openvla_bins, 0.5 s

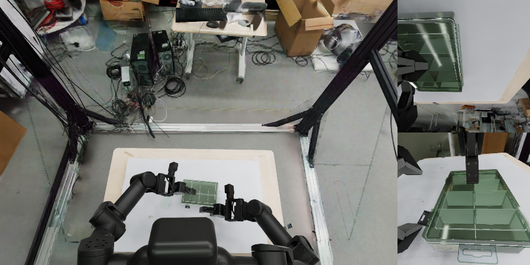R 35 414 1222, -76 26 60, 65 42 64, 80. L -30 323 1269, 77 34 54, 63 -31 -71, 0. Camera 1329, 0 -47 -88

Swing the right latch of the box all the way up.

128 119 130 128 128 128 190 128 128 128 129 128 128 0
